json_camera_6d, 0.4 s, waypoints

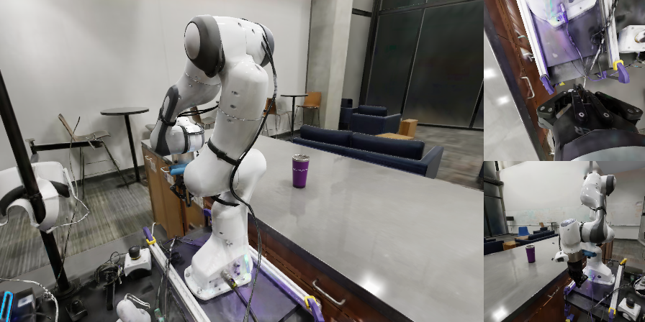R -219 175 960, 8 98 17, -93 13 -34, 11. Camera 618, -2 -94 -34
{"arm": {"position": [-0.219, 0.175, 0.960], "rotation": [0.355, 0.128, -0.926, -0.932, 0.130, -0.339], "gripper": 0.011}}

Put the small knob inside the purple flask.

{"arm": {"position": [-0.134, 0.068, 1.090], "rotation": [0.008, 0.195, -0.981, -1.000, 0.000, -0.008], "gripper": 0.000}}
